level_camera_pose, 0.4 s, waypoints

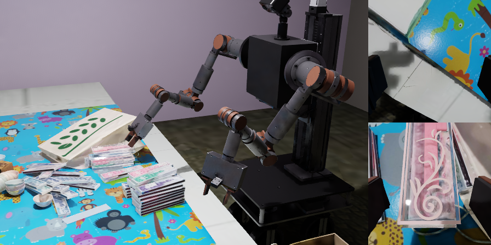R -273 828 1990, -61 77 -20, -32 0 95, 67. L 113 775 1352, -27 96 -9, -83 -18 53, 72. Camera 946, 0 34 94, 100 0 0
R432707748439577480468500595067 L528694588473596491417482553072

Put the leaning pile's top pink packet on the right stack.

R432708747439577480468500595040
